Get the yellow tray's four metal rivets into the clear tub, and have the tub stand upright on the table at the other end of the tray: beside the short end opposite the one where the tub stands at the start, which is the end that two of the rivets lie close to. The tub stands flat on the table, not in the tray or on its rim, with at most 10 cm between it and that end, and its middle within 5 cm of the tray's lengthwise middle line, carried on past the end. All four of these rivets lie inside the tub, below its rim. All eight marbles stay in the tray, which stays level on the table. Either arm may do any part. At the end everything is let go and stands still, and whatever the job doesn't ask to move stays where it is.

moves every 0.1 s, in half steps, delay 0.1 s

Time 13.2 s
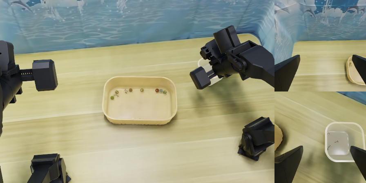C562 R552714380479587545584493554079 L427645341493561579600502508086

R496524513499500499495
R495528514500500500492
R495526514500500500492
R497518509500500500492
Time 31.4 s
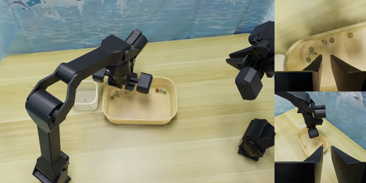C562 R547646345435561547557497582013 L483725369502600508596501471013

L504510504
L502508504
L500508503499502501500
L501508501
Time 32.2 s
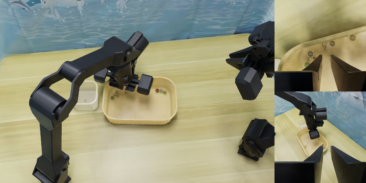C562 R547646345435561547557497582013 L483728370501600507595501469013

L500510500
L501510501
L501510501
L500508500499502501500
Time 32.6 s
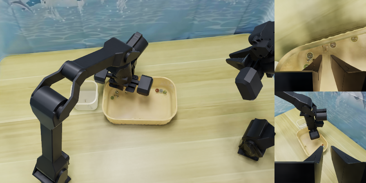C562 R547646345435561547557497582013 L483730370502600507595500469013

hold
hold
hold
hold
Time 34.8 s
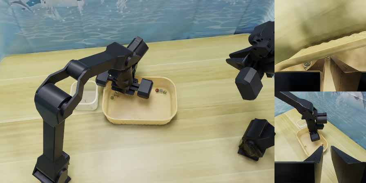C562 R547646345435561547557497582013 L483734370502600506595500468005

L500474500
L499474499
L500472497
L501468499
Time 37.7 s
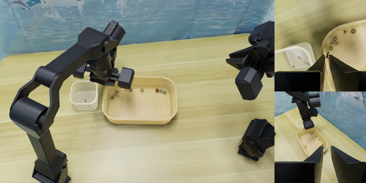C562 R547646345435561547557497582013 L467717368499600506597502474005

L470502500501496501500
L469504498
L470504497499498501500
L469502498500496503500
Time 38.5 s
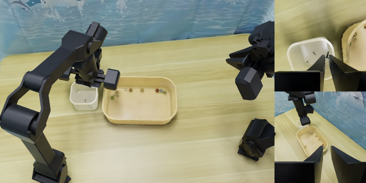C562 R547646345435561547557497582013 L455718367497600506597504478005

L485524502
L483524501
L483526501
L483526501500498500500
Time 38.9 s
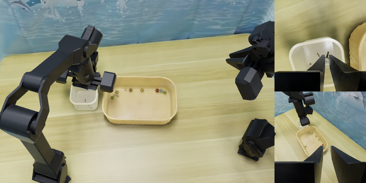C562 R547646345435561547557497582013 L452722367497600506598504479005

L486522500
L493522502
L499528501
L500530503500500503500
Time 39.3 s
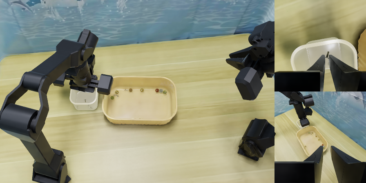C562 R547646345435561547557497582013 L450728367497600506598504480005

L499526501
L499518501
L499512501
L500508500500500500514
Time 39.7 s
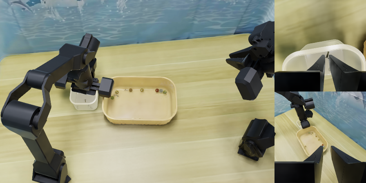C562 R547646345435561547557497582013 L450731368496600506598505480005

L500502500500500500507
hold
L500502500500500500493
L499502501500498500506
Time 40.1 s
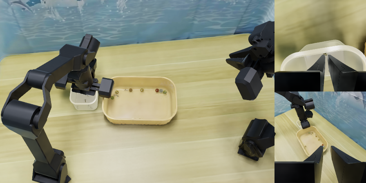C562 R547646345435561547557497582013 L450732368496600506598505480009

hold
hold
hold
hold
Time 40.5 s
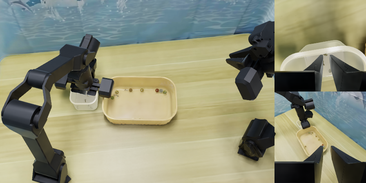C562 R547646345435561547557497582013 L450732368496600506598505480011

L501488499
L501474499
L501470499
L501472499
L501470499
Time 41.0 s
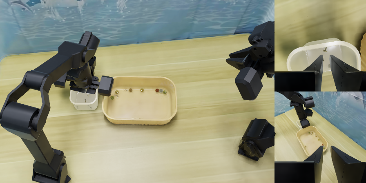C562 R547646345435561547557497582013 L450728367496600506598505480011

L501468499
L501470499
L501476499
L501474499
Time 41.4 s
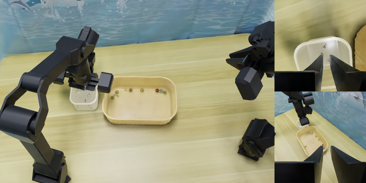C562 R547646345435561547557497582013 L450722367496600506598505480011

L503472497
L500474497
L501488499
L501496501
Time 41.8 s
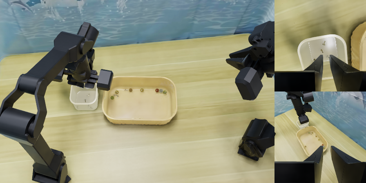C562 R547646345435561547557497582013 L450717367496600506598505480011

hold
hold
L506500500
L527500500503498503500
L555500500507498507500
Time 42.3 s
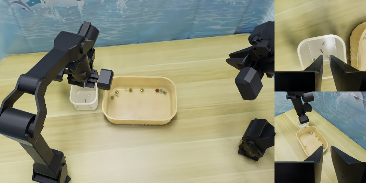C562 R547646345435561547557497582013 L452717367495600507598506481011

L576500497510496510500
L589500493513496509500
L594500487514494508500
L589498481514494505500
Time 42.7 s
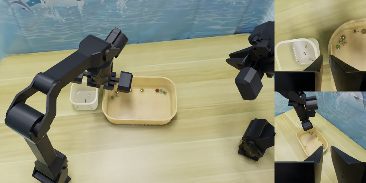C562 R547646345435561547557497582013 L469717365488598515598514484011

L573498481514496502500
L545498487510498501500
L520498496
L503500500
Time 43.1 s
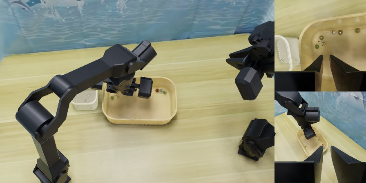C562 R547646345435561547557497582013 L479717363486597522598517487011

L501500499
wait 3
L499510504
L497522506
L495530506
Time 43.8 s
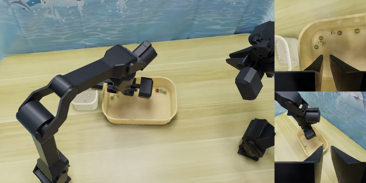C562 R547646345435561547557497582013 L479718363486597522598517488011

L495526506
L497524506
L497528506
L496530507
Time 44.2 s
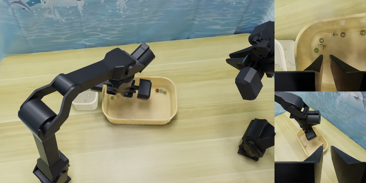C562 R547646345435561547557497582013 L478723364486596522598517488011

L496530507
L496530507
L497526506
L496526504
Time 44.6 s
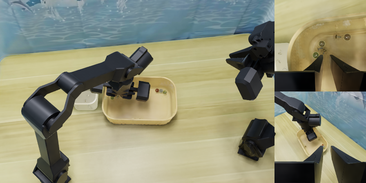C562 R547646345435561547557497582013 L477729366486596522598517488011

L496528504
L496530507
L497520506
L499514501
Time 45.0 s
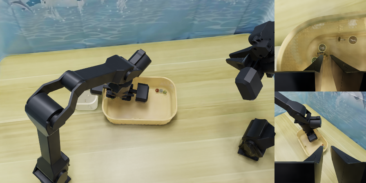C562 R547646345435561547557497582013 L476735367486597522598517488011

L499510501
L499508499
hold
L501500499500500500495
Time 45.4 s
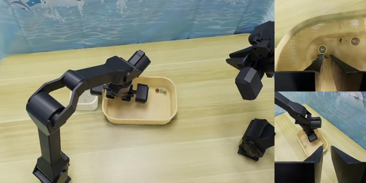C562 R547646345435561547557497582013 L476736367486596522598517488011

L500502497499500501495
L499502499499500501495
L499502499500500500495
L500502500500500500495
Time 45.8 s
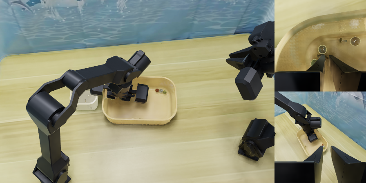C562 R547646345435561547557497582013 L476736367486596522598517488005

L501490496500500500506
L504476493
L504470493
L506470497
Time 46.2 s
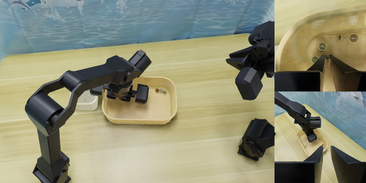C562 R547646345435561547557497582013 L477733366486597522598517487005

L504472496
L504470496
L504468493
L504468493
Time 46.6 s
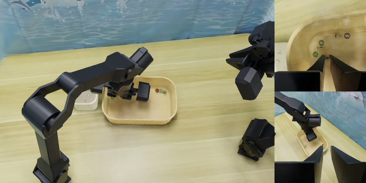C562 R547646345435561547557497582013 L477728365486597522598517487005

L503470494
L504468496
L503478497
L503478497
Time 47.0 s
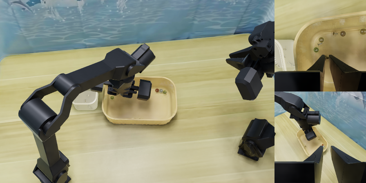C562 R547646345435561547557497582013 L479722363486597522598517487005

L504474496
L504468496
L503476494
L501486499
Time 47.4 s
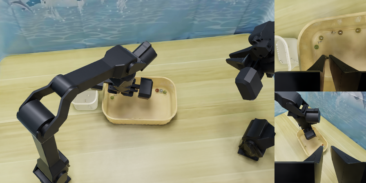C562 R547646345435561547557497582013 L479718363486597522598517487005

L500496500
hold
hold
L500498503
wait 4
L492500500499506501500
L485500502497512500500
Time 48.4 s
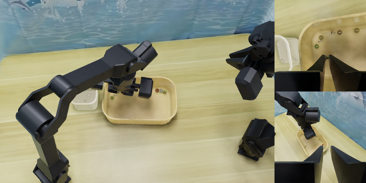C562 R547646345435561547557497582013 L479717363486596522598517487005

L476500502496520502500
L472502501497522503500
L473500502497522503500
L472500504499522501500
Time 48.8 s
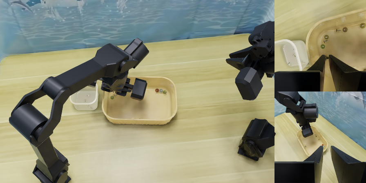C562 R547646345435561547557497582013 L474717363488597522595518473005

L472502501497524503500
L470502502497524503500
L482500502499516501500
L480500501499514501500
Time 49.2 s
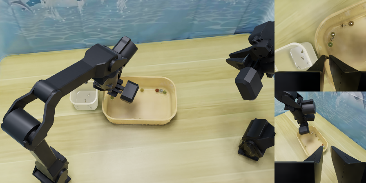C562 R547646345435561547557497582013 L469717364490597522590518460005

L476502502497518503500
L470502502497524503500
L482502502499516501500
L480502501499516501500
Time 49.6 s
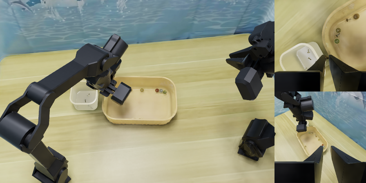C562 R547646345435561547557497582013 L464717364492597521584518449005

L475500501497520503500
L470500502497524503500
L482502502497516503500
L480506501497514503500
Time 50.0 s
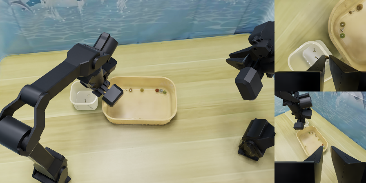C562 R547646345435561547557497582013 L460717365493598520576518438005

L476506502497518500500
L472510504496522502500
L480506504499516501500
L486514503499510501500
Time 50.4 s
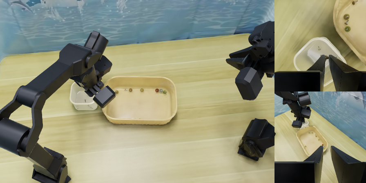C562 R547646345435561547557497582013 L455718365495598519568517429005

L487522505499506501500
L486528506499508501500
L486526506500508500500
L486526506499508501500
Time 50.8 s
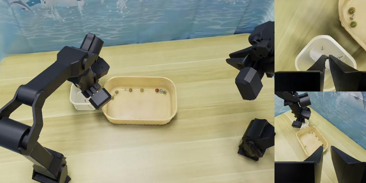C562 R547646345435561547557497582013 L452722366495598519564517426005

L486526506499506501500
L492518503
L497520503500504500500
L500524503499508501500
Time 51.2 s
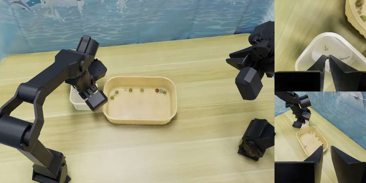C562 R547646345435561547557497582013 L450727367496598519562517423005

L499530504499508501500
L500522506
L500516503
L500510503
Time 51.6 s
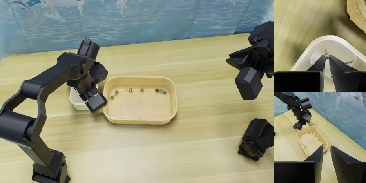C562 R547646345435561547557497582013 L450731368496598518559517421005

L500508500499502499514
L500504497499502499507
hold
L500502500499500501494
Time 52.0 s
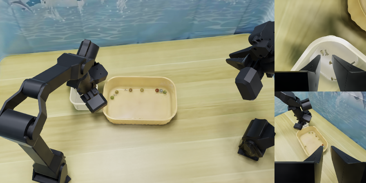C562 R547646345435561547557497582013 L450732368497598518558516420005

L501500501500500500507
hold
hold
hold
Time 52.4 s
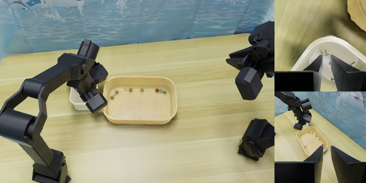C562 R547646345435561547557497582013 L450732368497598518558516420012

L500488497
L500476494
L500472494
L501472496
L501470496
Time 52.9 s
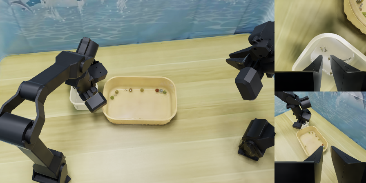C562 R547646345435561547557497582013 L450728367497598518558516420012

L503470494
L501470493
L501474496
L500474494
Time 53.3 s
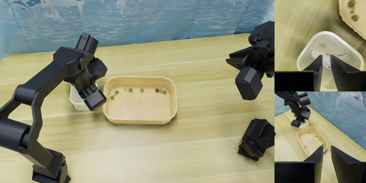C562 R547646345435561547557497582013 L451722366497598518558516420012

L501472496
L501476496
L500486497
L500496500
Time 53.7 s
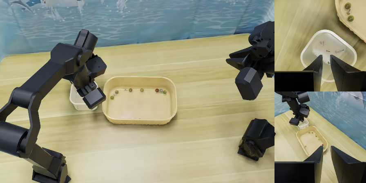C562 R547646345435561547557497582013 L451717366497598518558516420012

hold
hold
L517498505501506501500
L561496516504520504500
L614496524506534505500
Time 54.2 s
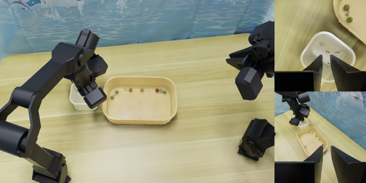C562 R547646344435561547557497582013 L453717366497598518555517418012

L645496521509544505500
L643500508509542505500
L603500498507528504500
L544502497504510501500
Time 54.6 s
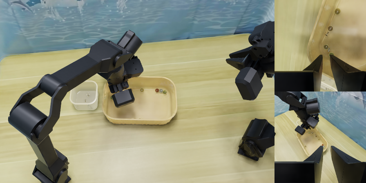C562 R547646344435561547557497582013 L480717369499597524530523408012

L508500500
hold
hold
hold
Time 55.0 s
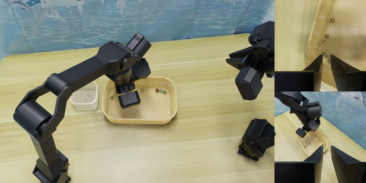C562 R547646344435561547557497582013 L483717369499597525528524407012

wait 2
L499512504
L502522507
L500530508
L500524506
L500524506
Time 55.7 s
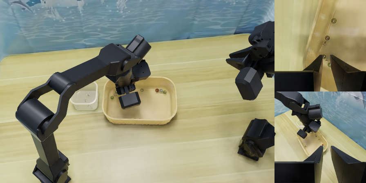C562 R547646344435561547557497582013 L483722370499597526528525407012

L499526507
L499532507
L502532507
L502530507
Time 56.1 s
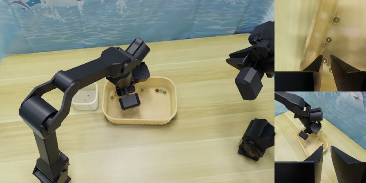C562 R547646344435561547557497582013 L483726372499597526529525407012

L499524507
L499526507
L499528507
L499530507
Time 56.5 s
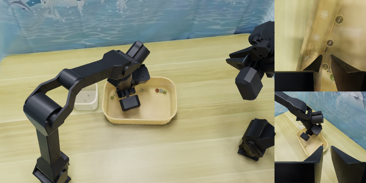C562 R547646344435561547557497582013 L483732373499597526528525407012

L500520506
L499512504
L499508501
L499506501
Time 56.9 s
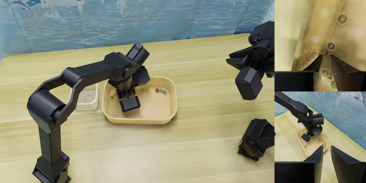C562 R547646344435561547557497582013 L483735374499597526528525407012

hold
L501502499500502500495
L501502499500502500495
L500502500499500501495
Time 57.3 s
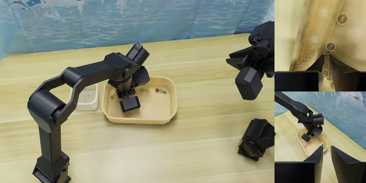C562 R547646344435561547557497582013 L483736374499597526528525407006

L497502500499500501495
L499500499500500500495
L499502499500500500495
L500490494500500500506
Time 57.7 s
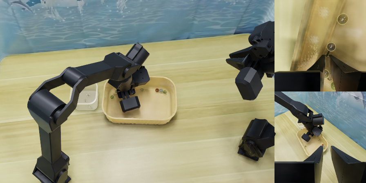C562 R547646344435561547557497582013 L483736374499597526528525407005

L500476494
L501470493
L501470496
L501472493
